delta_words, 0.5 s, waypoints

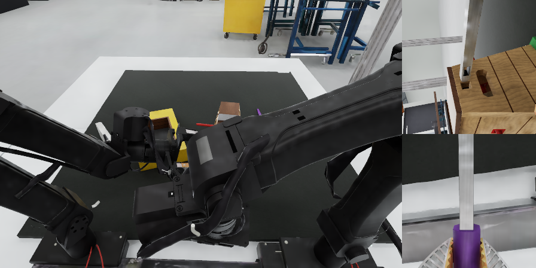R 30 415 199, 5 96 26, 99 -1 -16, 16. L -2 407 402, 94 26 21, -25 97 -7, 90. Camera 563, 0 65 76, 100 0 0

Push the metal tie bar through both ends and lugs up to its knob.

R down 2 away 7 tipleft 1 close 16 L right 0 open 1
